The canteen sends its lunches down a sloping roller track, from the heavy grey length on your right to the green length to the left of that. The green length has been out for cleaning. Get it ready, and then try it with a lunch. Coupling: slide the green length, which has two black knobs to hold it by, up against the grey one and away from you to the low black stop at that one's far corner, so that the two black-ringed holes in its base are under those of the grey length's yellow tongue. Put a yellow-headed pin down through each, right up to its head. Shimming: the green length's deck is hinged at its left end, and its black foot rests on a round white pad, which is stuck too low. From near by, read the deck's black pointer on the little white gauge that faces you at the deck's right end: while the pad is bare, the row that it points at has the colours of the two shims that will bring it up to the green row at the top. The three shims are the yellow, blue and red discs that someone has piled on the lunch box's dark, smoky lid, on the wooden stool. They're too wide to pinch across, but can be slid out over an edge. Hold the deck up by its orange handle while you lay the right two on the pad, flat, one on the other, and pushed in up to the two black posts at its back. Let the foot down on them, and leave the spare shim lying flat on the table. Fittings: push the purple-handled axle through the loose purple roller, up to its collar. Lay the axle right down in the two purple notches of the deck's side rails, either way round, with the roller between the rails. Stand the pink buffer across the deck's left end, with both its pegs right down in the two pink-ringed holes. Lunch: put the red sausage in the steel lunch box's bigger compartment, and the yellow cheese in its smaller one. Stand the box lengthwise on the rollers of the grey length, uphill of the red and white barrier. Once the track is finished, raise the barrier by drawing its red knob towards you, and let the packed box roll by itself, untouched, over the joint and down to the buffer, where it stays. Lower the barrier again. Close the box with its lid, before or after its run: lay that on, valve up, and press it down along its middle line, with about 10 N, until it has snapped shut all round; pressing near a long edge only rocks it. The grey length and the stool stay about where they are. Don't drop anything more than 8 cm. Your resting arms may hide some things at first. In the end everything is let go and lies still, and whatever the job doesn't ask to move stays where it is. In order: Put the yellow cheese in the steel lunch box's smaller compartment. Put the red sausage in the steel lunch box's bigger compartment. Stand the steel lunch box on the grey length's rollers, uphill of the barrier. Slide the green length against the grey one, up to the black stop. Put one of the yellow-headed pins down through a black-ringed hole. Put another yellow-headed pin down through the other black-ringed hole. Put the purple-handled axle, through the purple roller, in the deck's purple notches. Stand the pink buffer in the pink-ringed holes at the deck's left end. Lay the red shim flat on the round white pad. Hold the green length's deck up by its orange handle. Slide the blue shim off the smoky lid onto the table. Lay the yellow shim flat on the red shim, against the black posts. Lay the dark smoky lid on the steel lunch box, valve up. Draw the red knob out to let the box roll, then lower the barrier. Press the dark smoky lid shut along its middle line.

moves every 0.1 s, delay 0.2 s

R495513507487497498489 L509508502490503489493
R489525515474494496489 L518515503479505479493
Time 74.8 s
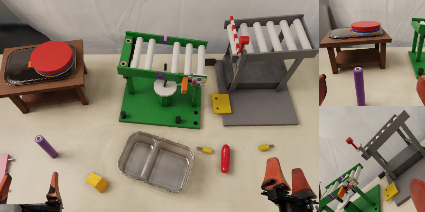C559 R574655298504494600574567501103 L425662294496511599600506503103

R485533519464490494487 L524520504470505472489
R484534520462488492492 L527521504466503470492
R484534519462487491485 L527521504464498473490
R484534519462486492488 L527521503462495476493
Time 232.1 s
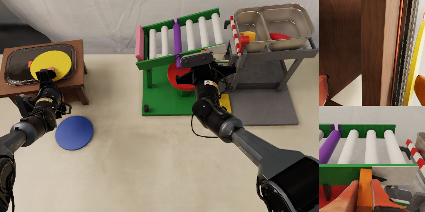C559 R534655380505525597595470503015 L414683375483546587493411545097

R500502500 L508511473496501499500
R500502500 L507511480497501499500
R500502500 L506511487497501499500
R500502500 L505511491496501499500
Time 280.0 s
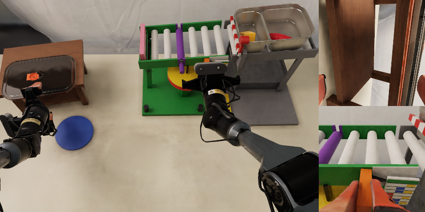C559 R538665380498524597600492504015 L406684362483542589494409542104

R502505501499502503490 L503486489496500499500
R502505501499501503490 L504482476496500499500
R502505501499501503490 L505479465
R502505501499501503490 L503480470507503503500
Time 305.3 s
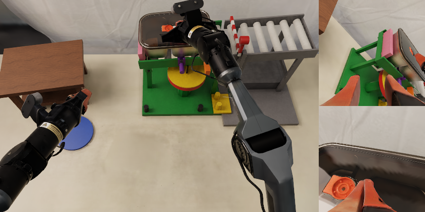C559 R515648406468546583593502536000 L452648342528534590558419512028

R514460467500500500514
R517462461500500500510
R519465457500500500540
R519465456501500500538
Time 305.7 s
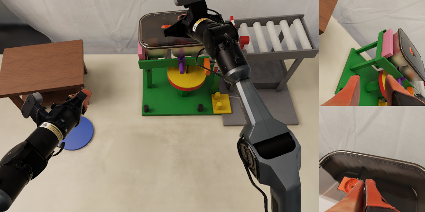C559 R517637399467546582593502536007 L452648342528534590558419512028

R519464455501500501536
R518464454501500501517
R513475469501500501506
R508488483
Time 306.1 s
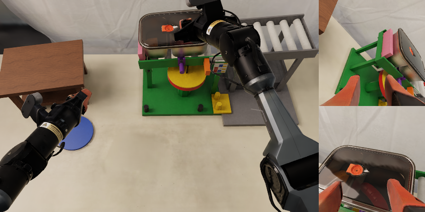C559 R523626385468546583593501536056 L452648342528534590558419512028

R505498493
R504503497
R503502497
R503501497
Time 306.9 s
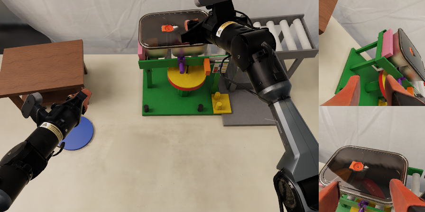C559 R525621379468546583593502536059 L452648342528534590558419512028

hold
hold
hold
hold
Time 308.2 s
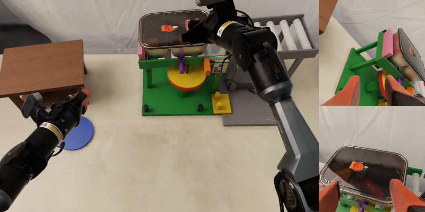C559 R526620379467546583593502536059 L452648342528534590558419512028

done
